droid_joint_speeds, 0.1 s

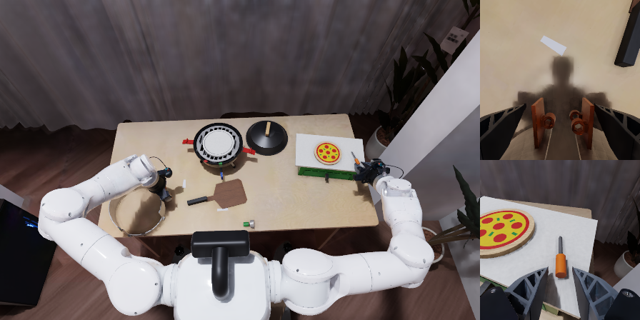R joints -46 -9 16 -62 80 0 29, 494 -563 115, 81 18 -56, 22 -98 0, 29. L joints -14 -36 48 -91 -63 37 -28, 428 277 52, 10 -15 -98, -85 -52 -1, 80. Camera -100 -43 1224, 50 -1 -87, -3 -100 -1

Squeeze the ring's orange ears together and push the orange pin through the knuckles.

[0.03, -0.11, 0.01, 0.11, -0.04, 0.01, 0.00, 0.68, 0.10, -0.05, -0.02, 0.06, -0.03, -0.04, 0.06, 0.06]
